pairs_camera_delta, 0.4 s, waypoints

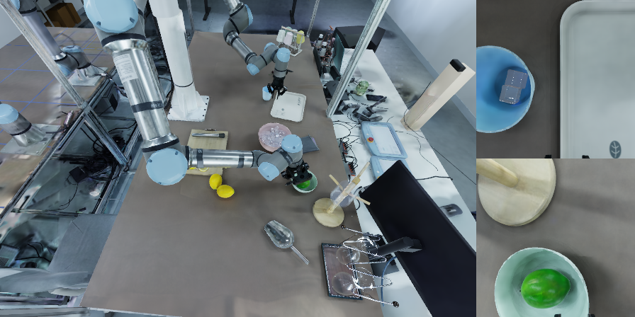R 289 94 1039, 28 49 82, -92 37 9, 25. L 260 -431 1445, -1 57 82, 96 25 -16, 30. Camera 1008, 1 -58 -81

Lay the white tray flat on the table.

R: position x=+0 y=+0 z=+0 grip=+1 | L: position x=+1 y=+28 z=+42 rotation rx=-0.1 ry=+0.0 rz=+0.0 grip=-1
